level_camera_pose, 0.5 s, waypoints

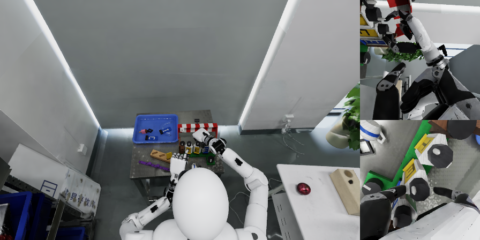R 108 984 602, -7 99 10, -51 -12 85, 40, tips -5 104 214, -5 162 205, -15 117 145, -33 120 143, -51 125 142. L 41 891 483, 79 -2 61, -5 -100 2, 49, tips 86 91 178, 89 168 183, 74 120 126, 90 121 117, 107 125 111. Camera 1117, 0 78 63, 100 0 0
R527746401493599510449488585040t500500500i500500500m500500500r500500500l500500500 L510723371579498561495400502049t500500500i500500500m500500500r500500500l500500500

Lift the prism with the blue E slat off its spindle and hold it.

R528739401493599510449488585047i500499500 L510723371579498561495400502056t500501500i500499500
